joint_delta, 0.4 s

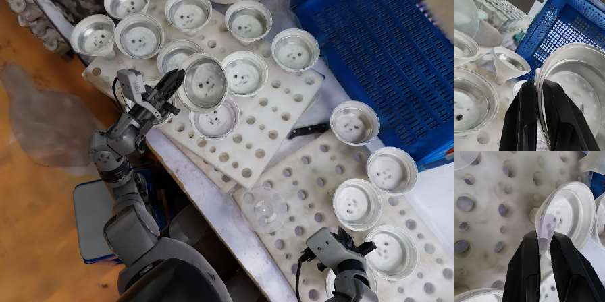R joints -38 -56 22 -33 -9 45 67, 309 -113 131, 47 43 -77, 85 3 53, 10. L joints -7 33 73 -35 -100 69 35, 255 345 232, 97 23 -2, 21 -82 53, 7. Camera 132 43 849, 15 18 -97, 77 -64 0

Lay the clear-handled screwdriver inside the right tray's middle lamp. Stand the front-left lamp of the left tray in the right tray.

R372499605573450486550490 L447488387496501497537493
